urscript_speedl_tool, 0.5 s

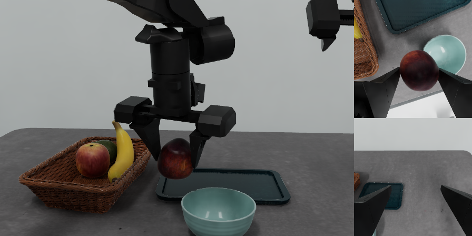R 302 30 657, 1 63 78, 100 2 -4, 86. L -3 203 571, 4 99 13, 90 2 -43, 60. Camera 332, 0 23 97, 100 0 0

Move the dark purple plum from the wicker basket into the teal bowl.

speedl(in_tool([0.000, 0.000, 0.000, 0.00, 0.00, 0.00]), a=5) # right
rq_move(0) # right
speedl(in_tool([-0.008, 0.135, 0.031, 0.00, 0.00, 0.00]), a=5) # left
rq_move(97) # left
